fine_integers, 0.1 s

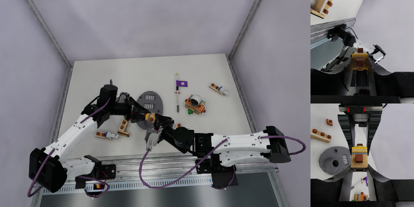R 168 -8 246, 68 72 -15, 50 -31 81, 31. L 194 30 244, 13 -89 -43, 49 -32 81, 31. Camera -179 4 974, 50 -2 -86, -6 -100 -1
16810,-795,24564,14724,17829,19877,3115,19403,3001,24430,19288,5979,-1969,3075

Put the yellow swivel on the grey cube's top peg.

16810,-795,24564,14717,17838,19890,0,19176,2991,24550,19316,5830,-1967,0
